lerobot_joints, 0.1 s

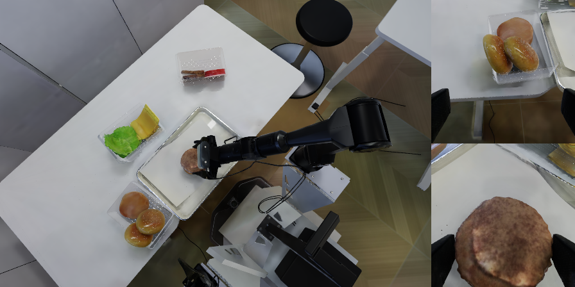R joints 46 91 -41 1 -6 1, 281 7 72, 53 53 -66, 70 -71 -1, 87. L joints -5 0 -27 4 68 -5, 95 289 168, 80 3 -61, 0 -100 -6, 100. Camera 161 42 759, 16 -18 -97, -73 -68 1
{"right_j1.pos": 45.9, "right_j2.pos": 91.4, "right_j3.pos": -40.9, "right_j4.pos": 0.7, "right_j5.pos": -5.9, "right_j6.pos": 1.3, "right_grip.pos": 87, "left_j1.pos": -5.1, "left_j2.pos": -0.3, "left_j3.pos": -27.0, "left_j4.pos": 3.6, "left_j5.pos": 68.5, "left_j6.pos": -5.3, "left_grip.pos": 100}

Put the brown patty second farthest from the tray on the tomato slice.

{"right_j1.pos": 45.9, "right_j2.pos": 91.4, "right_j3.pos": -40.9, "right_j4.pos": 0.7, "right_j5.pos": -5.9, "right_j6.pos": 1.3, "right_grip.pos": 100, "left_j1.pos": -5.1, "left_j2.pos": -0.3, "left_j3.pos": -27.0, "left_j4.pos": 3.6, "left_j5.pos": 68.5, "left_j6.pos": -5.3, "left_grip.pos": 100}
